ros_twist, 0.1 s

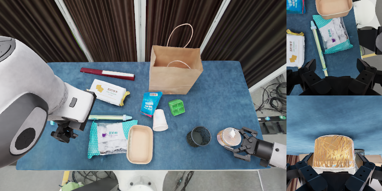R 433 -346 37, 27 82 -50, -95 31 0, 85. L 326 250 295, -3 0 -100, -100 1 3, 85. Camera 248 25 776, 39 8 -92, 20 -98 0

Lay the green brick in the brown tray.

right_twist: {linear: {x: -0.033, y: -0.105, z: 0.026}, angular: {x: -0.04, y: 0.04, z: -0.05}}
right_gripper: {position: 0.085}
left_twist: {linear: {x: 0.000, y: 0.000, z: 0.000}, angular: {x: 0.00, y: 0.00, z: 0.00}}
left_gripper: {position: 0.085}
